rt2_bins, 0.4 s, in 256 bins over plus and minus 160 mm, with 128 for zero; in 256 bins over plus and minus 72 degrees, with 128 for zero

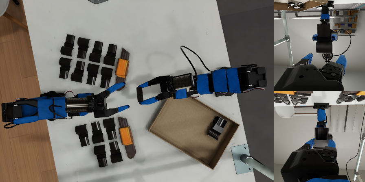R 2 -9 149, 3 99 -11, -100 4 0, 40. L -11 43 179, -7 -100 -1, 100 -7 1, 57. Camera 1 4 710, 2 0 -100, -14 -99 -1

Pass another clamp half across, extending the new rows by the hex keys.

0 128 128 128 128 127 127 215 128 128 129 128 128 128 125
